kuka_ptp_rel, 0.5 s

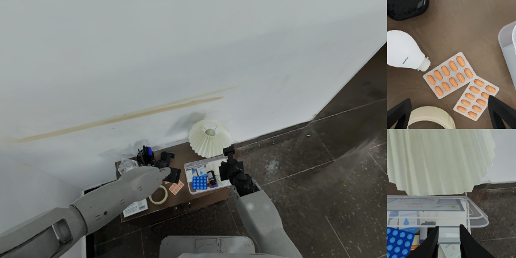R joints 16 -6 18 95 -4 -34 -6, 469 -76 189, 68 15 -71, 23 -97 1, 22. L joints 20 38 -65 -78 80 37 -33, 445 195 71, 19 -4 -98, -19 -98 0, 81. Torso joints -340. Base. Camera 159 59 1020, 51 1 -86, 1 -100 -1

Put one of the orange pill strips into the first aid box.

R: GRIP(17.5)
L: PTP_REL {A1 -1.61, A2 -4.55, A3 7.57, A4 4.72, A5 13.33, A6 -0.49, A7 -11.45}
L: GRIP(87.7)
